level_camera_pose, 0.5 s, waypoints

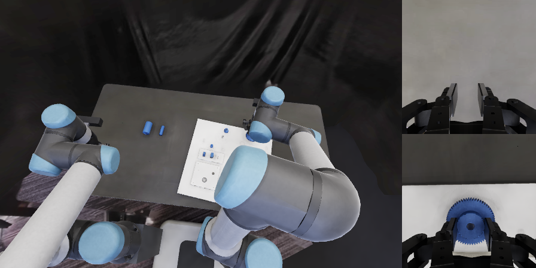R 263 887 442, 1 100 0, 97 -1 -25, 31. L -396 812 309, 1 100 0, 100 -1 -10, 25. Camera 951, 2 90 44, 100 -2 0
R566722361501600500597499475031 L401703327501600500600499490025

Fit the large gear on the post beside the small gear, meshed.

R528720352501600500597499477000 L401703327501600500600499491025
